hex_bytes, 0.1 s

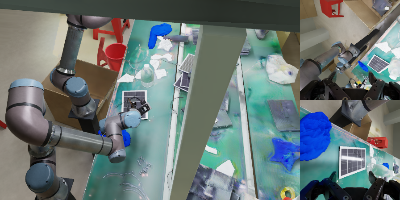R -88 1176 824, -3 75 66, -3 -66 75, 88. L -199 922 1353, -37 53 -76, 75 65 9, 87. Camera 1320, 0 79 61, 100 0 0

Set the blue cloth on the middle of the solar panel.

80080080080080080000C7FC8037FF800800800005
